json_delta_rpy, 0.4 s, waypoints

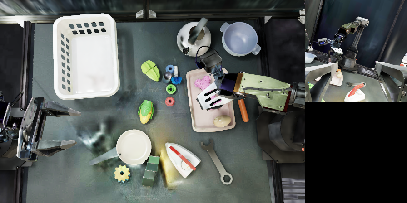R 112 -209 107, 8 2 -100, -44 90 -1, 57. L 14 170 284, 2 -99 12, -94 2 34, 64. Camera -22 -2 858, 16 -2 -99, -2 -100 2

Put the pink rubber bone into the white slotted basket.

{"right": {"position": {"x": 8.5, "y": -12.2, "z": -11.0}, "rotation": {"roll": -0.2, "pitch": 1.1, "yaw": -1.3}, "grip": 0.87}, "left": {"position": {"x": 0.1, "y": 0.0, "z": 0.1}}}
